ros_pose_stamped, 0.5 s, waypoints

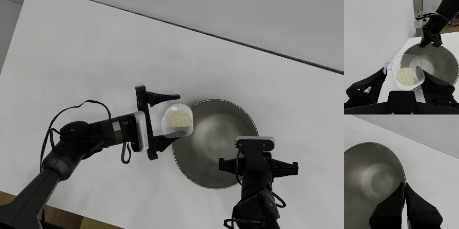R 410 -102 134, 54 -4 -84, 26 -94 22, 3. L 420 98 174, 52 -81 -26, -85 -45 -29, 78. Camera 388 99 953, 4 1 -100, 32 -95 0
right_pose: {position: {x: 0.4098, y: -0.1015, z: 0.1345}, orientation: {x: 0.946, y: 0.156, z: 0.275, w: 0.068}}
right_gripper: {position: 0.0032}
left_pose: {position: {x: 0.4197, y: 0.0981, z: 0.1738}, orientation: {x: 0.632, y: -0.483, z: 0.569, w: 0.209}}
left_gripper: {position: 0.0782}

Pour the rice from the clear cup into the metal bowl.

right_gripper: {position: 0.0000}
left_pose: {position: {x: 0.4034, y: 0.0604, z: 0.1733}, orientation: {x: 0.512, y: -0.580, z: 0.625, w: 0.107}}
left_gripper: {position: 0.0503}
